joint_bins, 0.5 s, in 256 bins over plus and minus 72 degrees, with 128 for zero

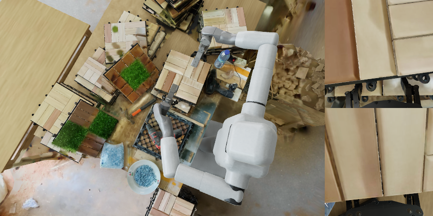R joints 100 90 -128 -84 12 -2 61, 297 -506 73, 3 16 -99, 99 -14 0, 72. L joints -74 -2 99 -61 -46 36 -40, 398 -194 72, -7 -49 -87, -99 14 1, 72. Camera 364 106 1470, 5 -16 -99, -96 -29 0

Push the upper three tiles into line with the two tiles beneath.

128 130 128 119 129 140 126 255 126 129 130 132 131 120 121 255
